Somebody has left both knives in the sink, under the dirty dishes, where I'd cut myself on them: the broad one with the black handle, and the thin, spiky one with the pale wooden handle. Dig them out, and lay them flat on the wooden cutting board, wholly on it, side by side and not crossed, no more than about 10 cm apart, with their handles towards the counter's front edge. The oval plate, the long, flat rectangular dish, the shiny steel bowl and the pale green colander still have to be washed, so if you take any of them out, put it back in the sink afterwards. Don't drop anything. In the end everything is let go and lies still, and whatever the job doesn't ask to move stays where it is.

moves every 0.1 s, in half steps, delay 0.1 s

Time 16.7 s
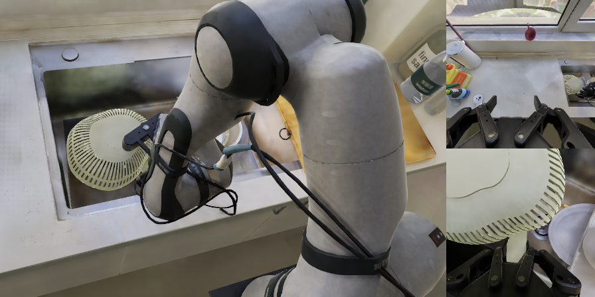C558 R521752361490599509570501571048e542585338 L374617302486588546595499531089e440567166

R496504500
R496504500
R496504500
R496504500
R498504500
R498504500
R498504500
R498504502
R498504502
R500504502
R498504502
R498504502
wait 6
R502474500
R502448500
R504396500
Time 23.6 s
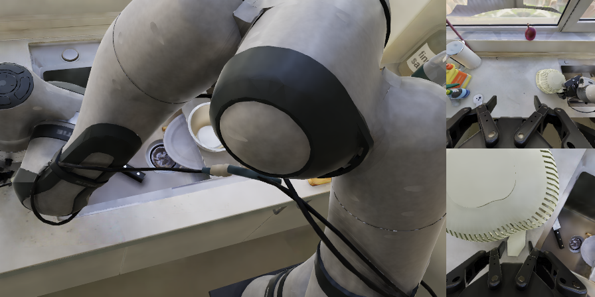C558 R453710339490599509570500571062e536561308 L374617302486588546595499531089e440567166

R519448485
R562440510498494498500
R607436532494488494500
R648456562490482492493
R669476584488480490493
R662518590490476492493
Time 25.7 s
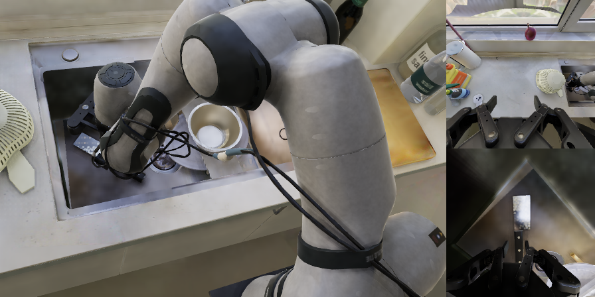C558 R496758375503600498544500590046e539594340 L374617302486588546595499531089e440567166

R492496508502498506500
R494498506502498506500
R496500504
hold
hold
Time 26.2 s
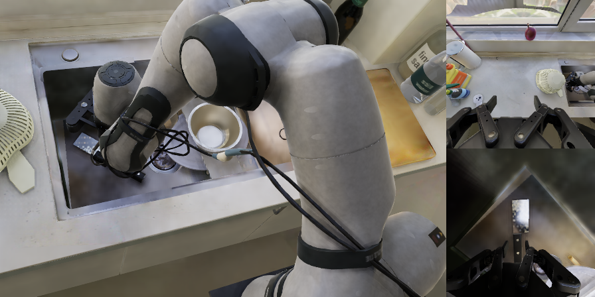C558 R494758377501600500544500590046e539594341 L374617302486588546595499531089e440567166

R502500496
R502498496
R502498496
R502498496
R502498496
R502496498
R500496498
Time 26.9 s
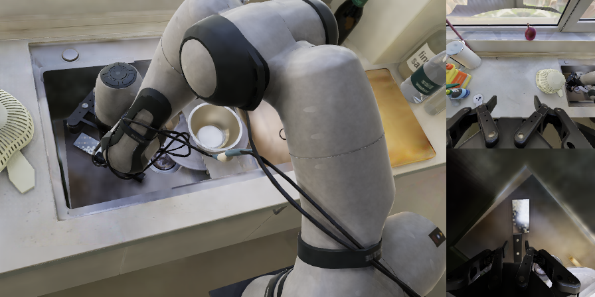C558 R495758376500600500543500590046e539595341 L374617302486588546595499531089e440567166

R500496498
R498496498
R498496498
R498496498
R498496498
R498496498
R500496498
hold
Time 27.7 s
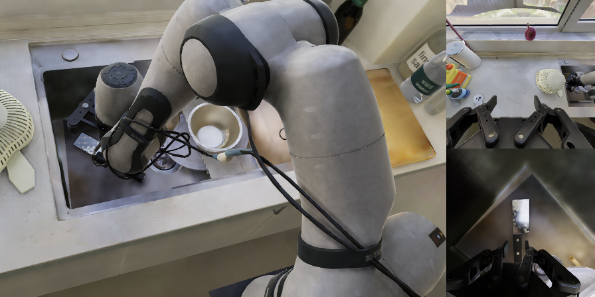C558 R494758376500600500544500590046e539595341 L374617302486588546595499531089e440567166

hold
hold
hold
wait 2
R502522500500498500495
R502542500500496500495
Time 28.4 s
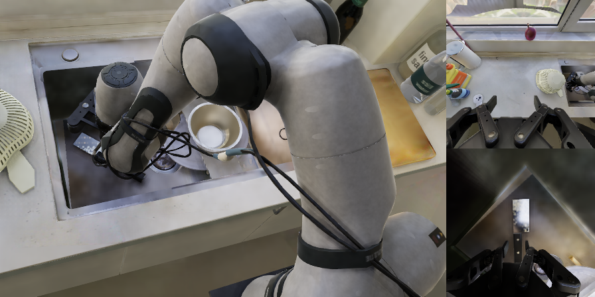C558 R495758376500600499544500590046e539594341 L374617302486588546595499531089e440567166

R502552502
R500558504
R496554510
R495546516
R493536518504498500460
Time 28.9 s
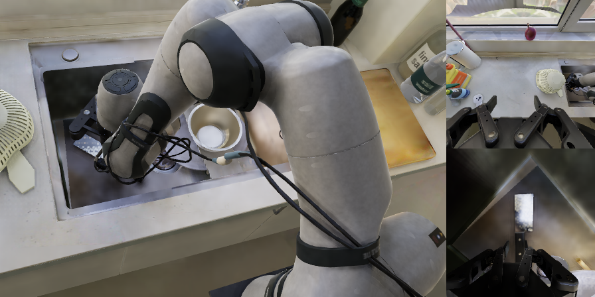C558 R496762374500600498542502591041e538597342 L374617302486588546595499531089e440567166

R493528520504498500460
R493522518504498500463
R495522516504498500473
R497522514504498500474
R497522514504498500474
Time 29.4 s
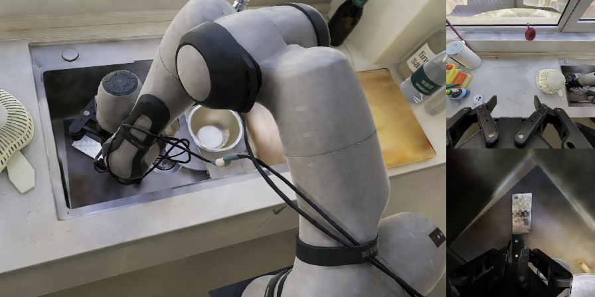C558 R495764375500600498542502591026e538599342 L374617302486588546595499531089e440567166

R497522514
R496522512
R498522506
R500522504
R504494500500502498490
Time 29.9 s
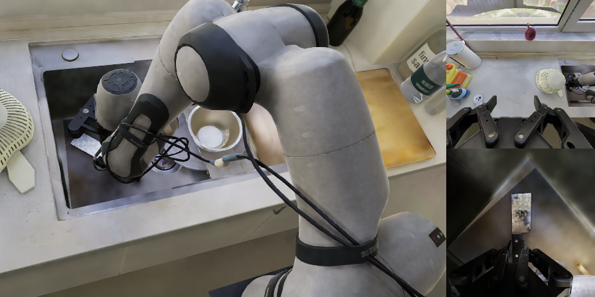C558 R495764376500600499542501591026e538599342 L374617302486588546595499531089e440567166

R506466498
R512414496500506498490
R518362491500510498490
R537316479500516498490
R555286464498520498490
R586284443496530496490
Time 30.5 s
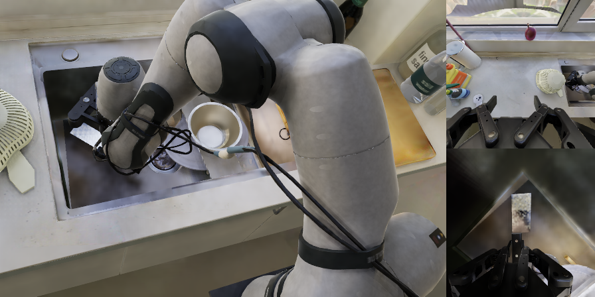C558 R495752379498600501545500589026e541589339 L374617302486588546595499531089e440567166

R611294426496536496490
R633310413496542494490
R642322405496544494490
R653332408496546496490
R661340416498548496490
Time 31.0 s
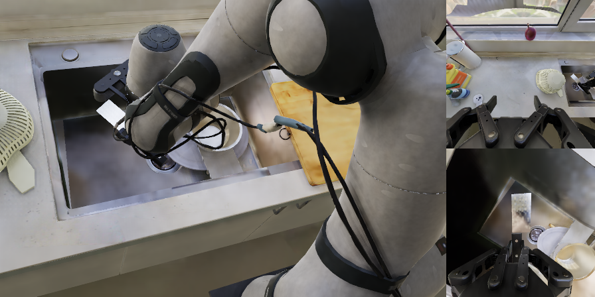C558 R510721372498600500563501578026e556562325 L374617302486588546595499531089e440567166

R676356435498544496490
R686370449500540494490
R695396471500532494490
R696416485502526496490
R694442503500520496490
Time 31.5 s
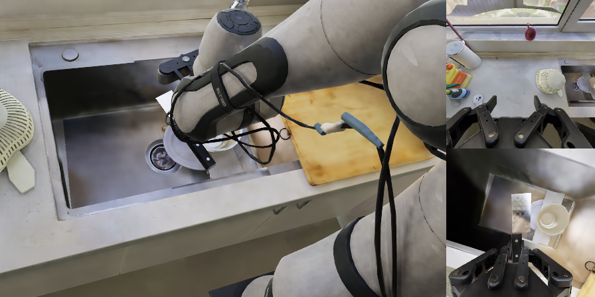C558 R539701368498600499581502559026e571545304 L374617302486588546595499531089e440567166

R693460517500518498490
R687472527498518498490
R681480531498516498490
R675482535498516498490
R672484544496516500490
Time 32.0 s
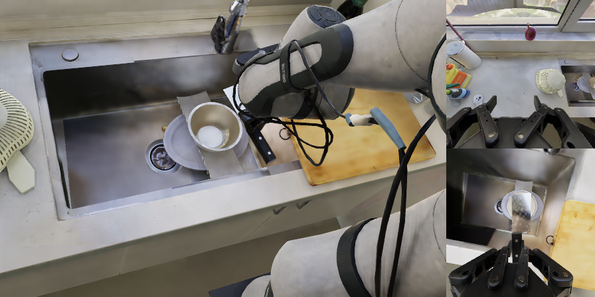C558 R574696375499600501587500549026e580543297 L374617302486588546595499531089e440567166

R672488548496514500490
R672492552496514500490
R670496554496514500490
R666498556494516500490
R642516549494514502490
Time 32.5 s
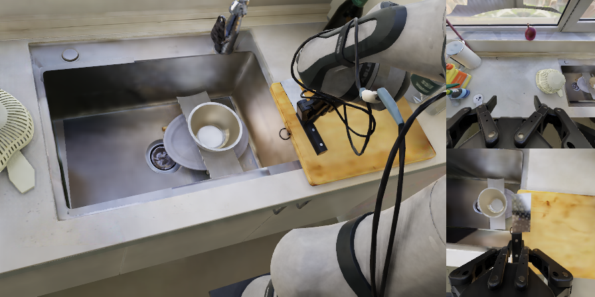C558 R608693384500600502592499540026e587545303 L374617302486588546595499531089e440567166

R620534544494514502490
R573552529494510502490
R537562517494506502490
R512554510
R502542508
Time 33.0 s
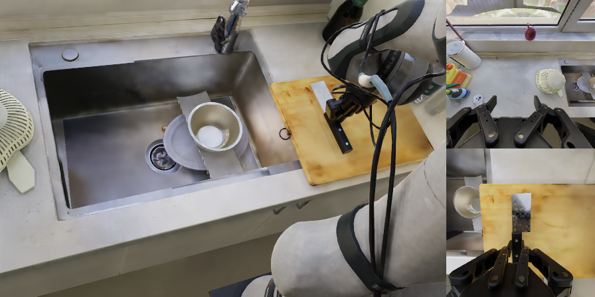C558 R627701390501600499594499534026e593551315 L374617302486588546595499531089e440567166

R500524506
R496512506
R500500500500500500490
hold
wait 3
R500500498500500500516
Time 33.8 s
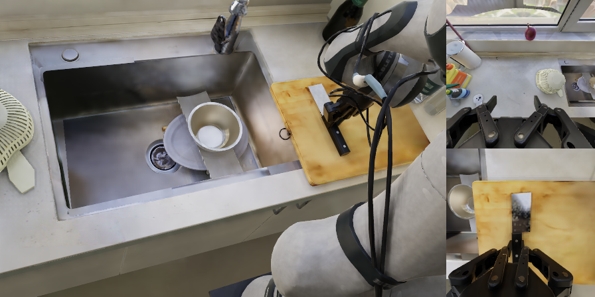C558 R627704391501600499594500534026e593553319 L374617302486588546595499531089e440567166

R500500498500500500516
R500500498500500500516
R500500498500500500509
hold
hold
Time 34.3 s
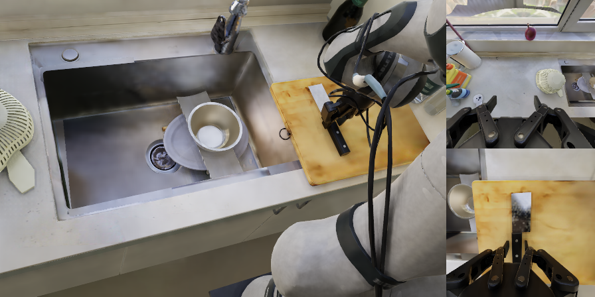C558 R627704391501600499594500534042e593552318 L374617302486588546595499531089e440567166

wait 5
R496468498
R494438496
R443430478500516500494
R390430456498534502494
R339448434498548502491
R311466419498554502495
R305480415498556502491
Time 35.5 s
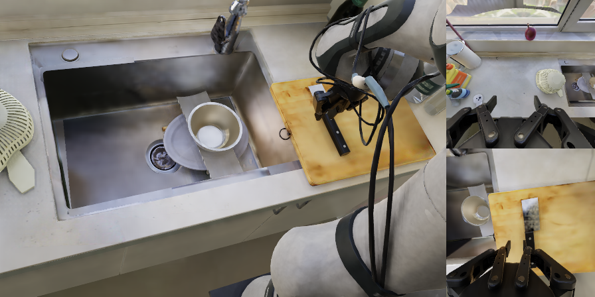C558 R614696389500600500598500519033e588548311 L374617302486588546595499531089e440567166

R307488419500558500494
R311498431502564500492
R316504441502572498495
R316514451502576498493
R318520461500578498500
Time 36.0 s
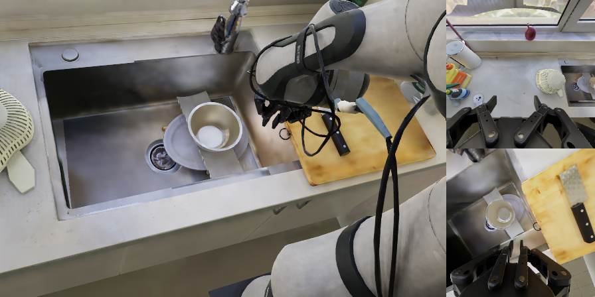C558 R577697378499600499598501481020e580544302 L374617302486588546595499531089e440567166

R319528469500578498493
R319534475500578498500
R319544481500580498493
R317550489498582498500
R330574514498580500492
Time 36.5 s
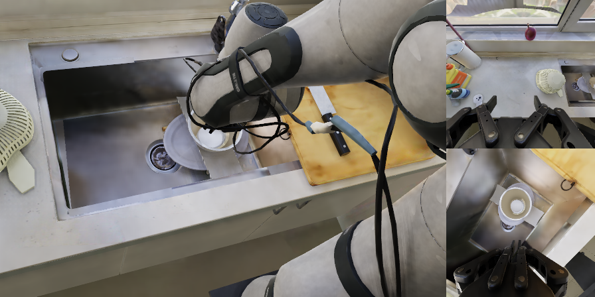C558 R543701373499600501578501438010e570546304 L374617302486588546595499531089e440567166

R343596536498578500500
R383628570500562500495
R418652597502550500500
R452670620504538500500
R473678631504534500500
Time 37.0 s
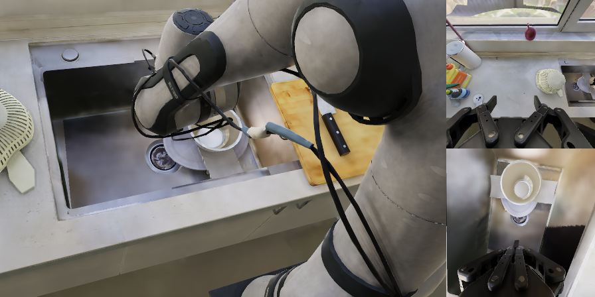C558 R518716380497600503549504413002e556558320 L374617302486588546595499531089e440567166

R485678635504530500500
R489672635504528502500
R513648620504522502490
R534624609504514504498
R541590585504510504498
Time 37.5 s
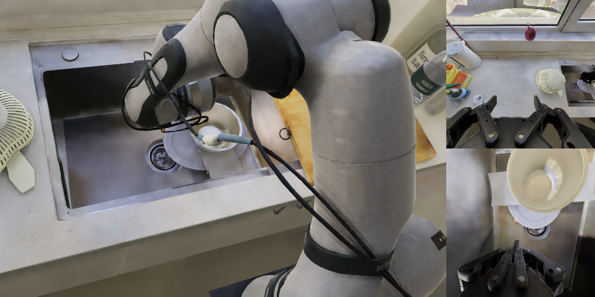C558 R518744402498600507535507407001e547583340 L374617302486588546595499531089e440567166

R541564567502506504500
R520538541
R501520522
R486508507
R482504499
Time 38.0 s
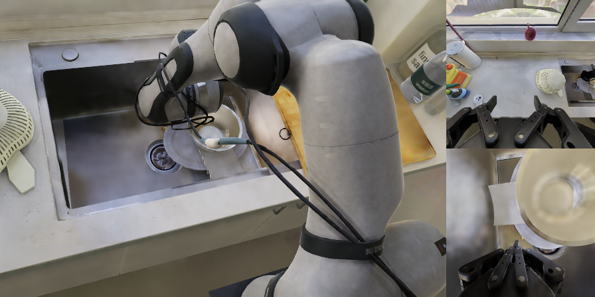C558 R527754412498600509532509406000e550594347 L374617302486588546595499531089e440567166

R484504497
R488504496
R490504496
R496504496
R500504498
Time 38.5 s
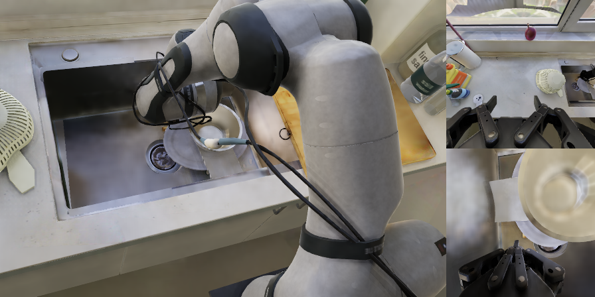C558 R524754412497600509533510406000e550595347 L374617302486588546595499531089e440567166

hold
hold
hold
hold
hold
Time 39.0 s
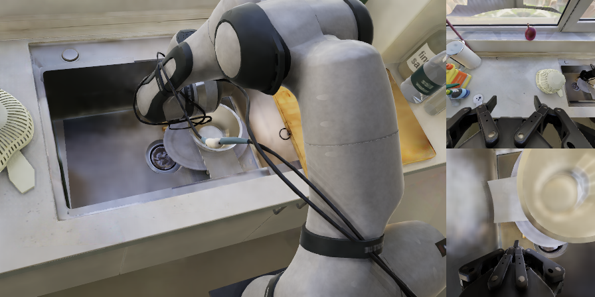C558 R525754412497600509532509406000e551596348 L374617302486588546595499531089e440567166

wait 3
R504516502
R508536506
R510550508
R512560512
R508546512
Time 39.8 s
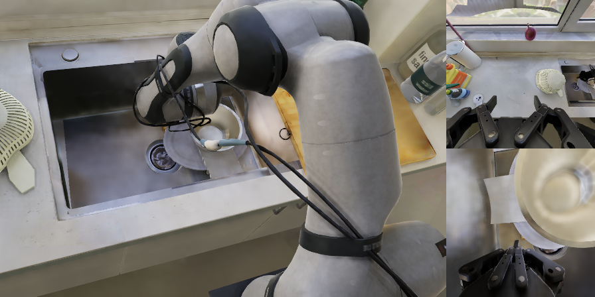C558 R525758411497600507532508406000e551598348 L374617302486588546595499531089e440567166

R505530514
R504514498500500500500
R505504484
R509500468496500498500
R514500455494500498500
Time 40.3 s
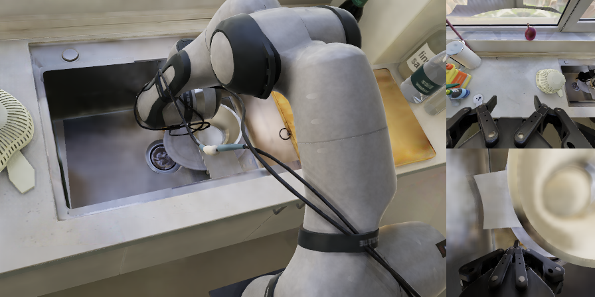C558 R527763411497600506532507405000e551602350 L374617302486588546595499531089e440567166

R516498447492500496500
R520494443492500496500
R520490453494500496500
R519488463
R509476486494500496514
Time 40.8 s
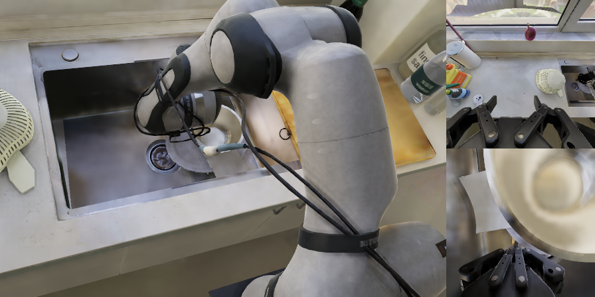C558 R528764406498600503532503405000e551602350 L374617302486588546595499531089e440567166

R502466504494500496508
R499460516496500496520
R495460524498500498512
R499470518500500498512
R502480510
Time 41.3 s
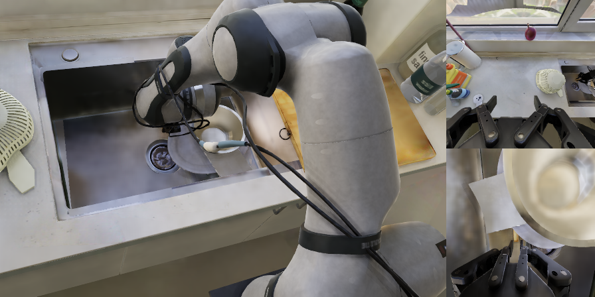C558 R526761407498600500532501405023e551599349 L374617302486588546595499531089e440567166

R506488502
R508492498
R508492498
R508492498
R508492498
R508492498
R506492498
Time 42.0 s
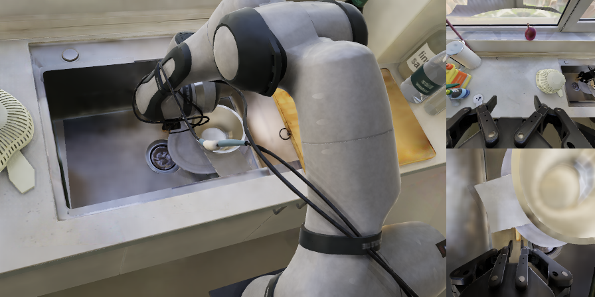C558 R526760408499600500532501405024e551599349 L374617302486588546595499531089e440567166

R504494496
R502496494
R500498494
hold
hold
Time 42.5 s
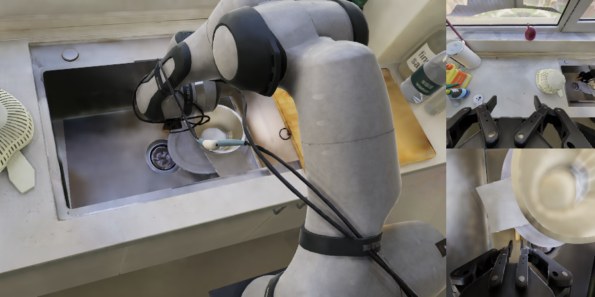C558 R527759408499600500532500405024e551598348 L374617302486588546595499531089e440567166

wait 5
R500514502
R500524502
R500532502
R500538504
R498534506
R496536512
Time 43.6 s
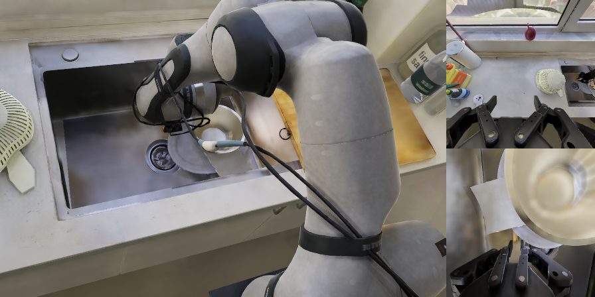C558 R528760406500600499532499405024e550598348 L374617302486588546595499531089e440567166

R495536514
R496540512
R496536512
R496536512
R496534512
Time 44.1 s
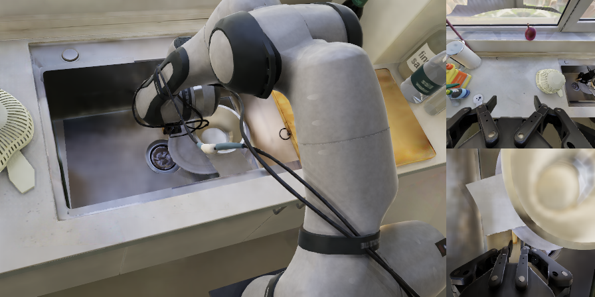C558 R528763406500600499532499405024e550601349 L374617302486588546595499531089e440567166

R495530514
R495528514
R495524514
R495522514
R495520514
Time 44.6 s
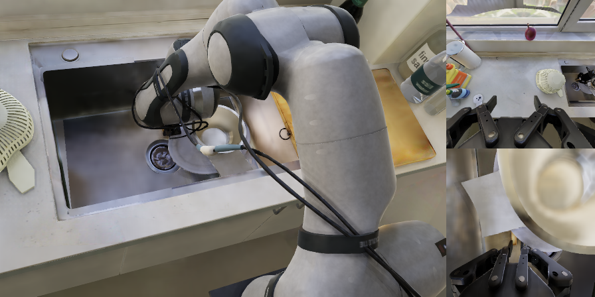C558 R528764406500600499532499405024e550602349 L374617302486588546595499531089e440567166

R495520514
R496518512
R496514508
R498508506
R498502504
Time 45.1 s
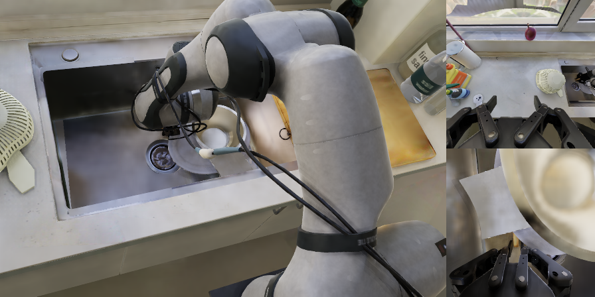C558 R527767407500600500532500405024e550605350 L374617302486588546595499531089e440567166

R500500500
hold
hold
hold
R502500498500500500476
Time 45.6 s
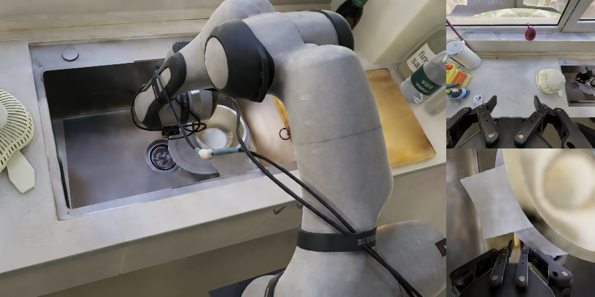C558 R527767408500600500532501405024e550605350 L374617302486588546595499531089e440567166

R502500498500500500476
R502494496500500500480
R502494496500500500487
R502494494500500500487
R502494494500500500487
R502494494
R502494494
R502494494
R502494494
R483494487
R463492481
R443490474498498498490
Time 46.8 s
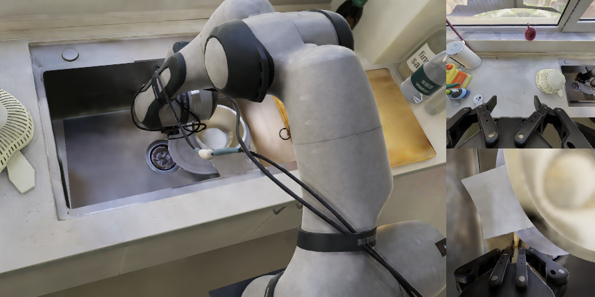C558 R527767408499600501532501405013e549605350 L374617302486588546595499531089e440567166

R431488469
R409488463
R396486462
R382486460
R374486461
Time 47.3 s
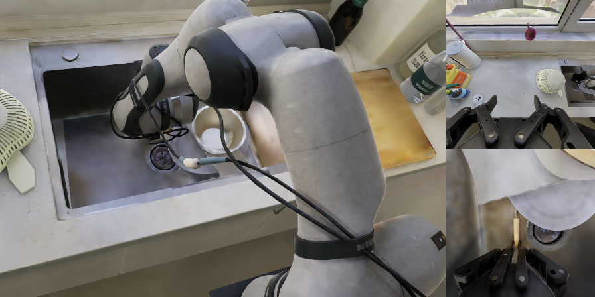C558 R512766402498600501534502406013e541605345 L374617302486588546595499531089e440567166

R370488461496504496490
R373490463498504496490
R387494468498504496490
R401498474498504496490
R417498479498504496490
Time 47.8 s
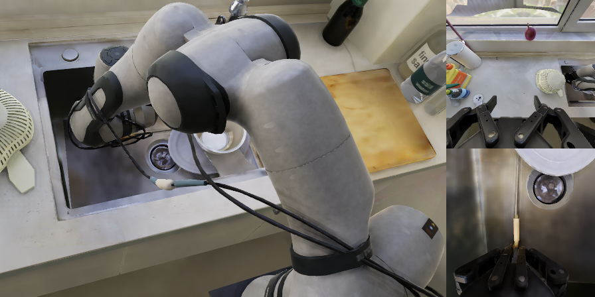C558 R487764393498600501534501406012e529605337 L374617302486588546595499531089e440567166

R425496483498504496490
R447468484498500496490
R467442481498496494490
R487428482498496494490
R503420482498496494490
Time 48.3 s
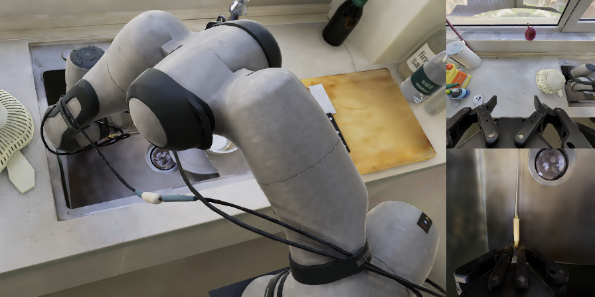C558 R475761388498600501536502407012e524605332 L374617302486588546595499531089e440567166

R513434481498498494490
R517454483496498494490
R519472483496500494490
R518482487496500494490
R514486489496498494490
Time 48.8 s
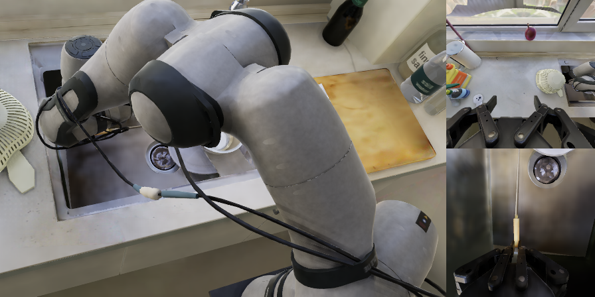C558 R474754387498600501537502407013e524599330 L374617302486588546595499531089e440567166

R512484492
R508484494
R506486496
R504492498
hold
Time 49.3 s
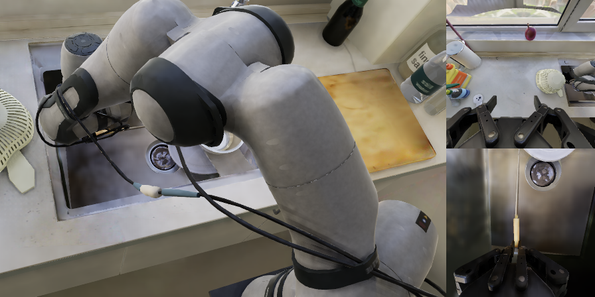C558 R475752386500600499537500407013e524597330 L374617302486588546595499531089e440567166

hold
R500504502
R498504502
R498504502
R498504502
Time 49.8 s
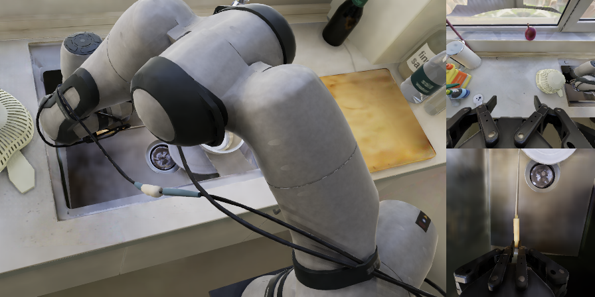C558 R476751386500600499538499407013e525596330 L374617302486588546595499531089e440567166

R498504502
R498504502
R498504502
R498504502
R498504502
R498504502
R498504502
R498504502
R496502502
R496502502
R496502504
R496500504
R504474496502498502490
R514448489502494502490
R531398475502486500490
R550352458500480500490
R578320441500476500490
R599304428498472500490
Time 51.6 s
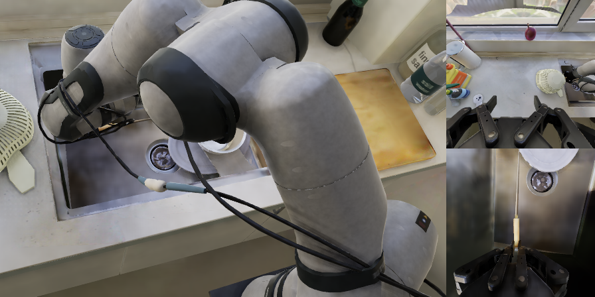C558 R477742386500600501542501409013e528588327 L374617302486588546595499531089e440567166

R635318415496462498490
R659336406496454498490
R682364403494448498490
R694382403494446498490
R699396404496444500490
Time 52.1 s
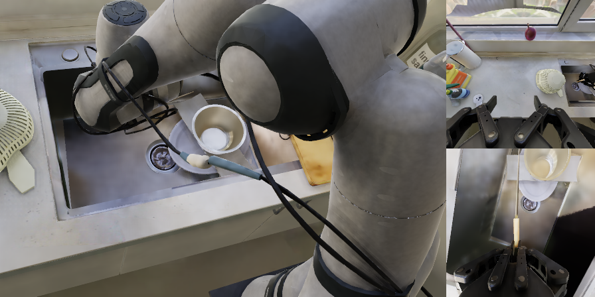C558 R497715377500600501561501421013e544562316 L374617302486588546595499531089e440567166

R695402407498444502490
R691408413498442502490
R689414421500442504490
R694426433502440504490
R698436440500438504490
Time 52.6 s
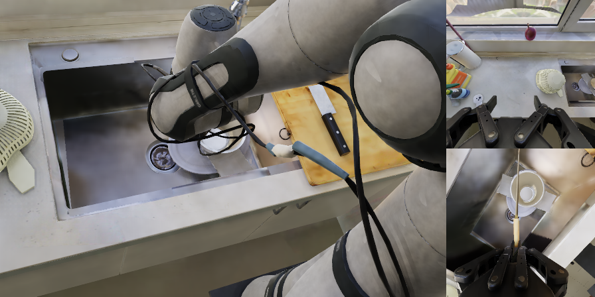C558 R531702367501600499584499445013e565546303 L374617302486588546595499531089e440567166

R700450450500436504490
R699460458500434504490
R695472469500434502490
R691480477500434502490
R687488481498434502490
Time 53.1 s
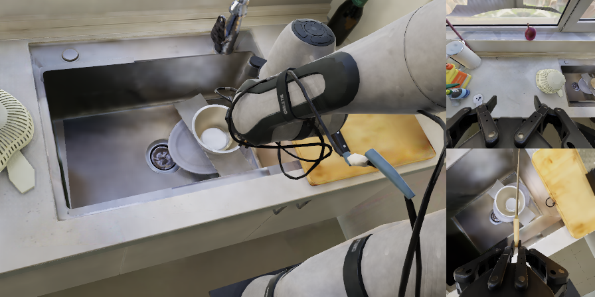C558 R569695363501600500598499480013e582541290 L374617302486588546595499531089e440567166

R686492485498434504490
R682494489498434504490
R682494495498434502490
R662510500498442502490
R642530503498450500490
